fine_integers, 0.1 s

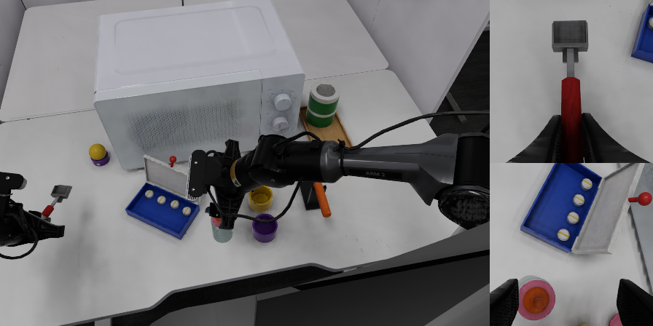R 260 20 165, 38 39 -84, 92 -24 30, 71. L 264 353 150, 51 -16 -84, -30 -95 -1, 14. Camera -142 37 796, 58 -12 -80, -19 -98 0
26033,2018,16493,-22653,-18994,-8677,7141,26380,35332,15041,29091,-4538,8491,1370

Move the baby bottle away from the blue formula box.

24238,964,16437,-24112,-16181,-8848,7200,26370,35337,15022,29096,-4541,8484,0
